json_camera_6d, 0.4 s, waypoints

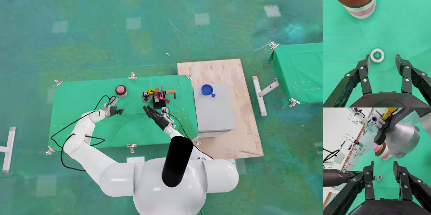R -113 -1 1308, -66 -62 43, 58 -4 82, 39. L -341 11 1415, 17 -12 98, 94 33 -12, 54. Camera 1415, 0 -30 -95
{"right": {"position": [-0.113, -0.001, 1.308], "rotation": [0.486, -0.785, -0.384, 0.576, -0.043, 0.816], "gripper": 0.039}, "left": {"position": [-0.341, 0.011, 1.415], "rotation": [0.305, -0.938, -0.166, 0.937, 0.327, -0.121], "gripper": 0.054}}

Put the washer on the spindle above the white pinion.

{"right": {"position": [-0.113, -0.001, 1.308], "rotation": [0.486, -0.785, -0.385, 0.577, -0.044, 0.816], "gripper": 0.039}, "left": {"position": [-0.350, 0.015, 1.434], "rotation": [0.252, -0.957, -0.141, 0.961, 0.264, -0.078], "gripper": 0.054}}
